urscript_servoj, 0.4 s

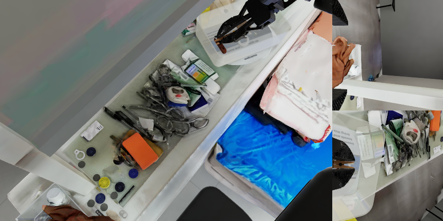R joints -18 -84 51 -67 -44 -33 50, 405 -494 88, 43 58 -69, 89 -39 23, 13. L joints 72 11 7 -149 10 -3 0, 271 232 172, 96 -12 -25, -12 -99 1, 105. Camera 180 36 773, 26 -31 -91, -76 -65 0
servoj([-0.3204, -1.4742, 0.8937, -1.1641, -0.7685, -0.5715, 0.8733]) # right
rq_move(224) # right
servoj([1.2543, 0.1986, 0.1229, -2.6038, 0.1711, -0.0476, -0.0067]) # left
rq_move(0) # left

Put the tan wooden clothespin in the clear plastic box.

servoj([-0.3450, -1.4211, 0.8817, -1.1093, -0.7391, -0.5684, 0.8931]) # right
rq_move(195) # right
